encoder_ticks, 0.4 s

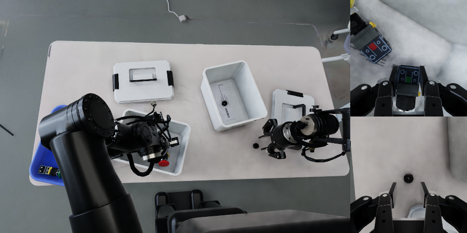R joints 100 -24 -54 94 67 -15 -19, 297 -202 68, -1 9 -100, 99 10 0, 40. L joints -91 17 49 -101 4 10 14, 283 173 42, 14 -17 -98, 23 -95 20, 34. Camera 144 194 865, 30 -8 -95, 0 -100 8
3183,1780,1429,3121,2812,1879,1830,40,1016,2242,2608,898,2091,2161,2205,34

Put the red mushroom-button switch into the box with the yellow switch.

3169,1786,1431,3113,2812,1880,1838,41,1016,2241,2606,901,2093,2162,2205,46
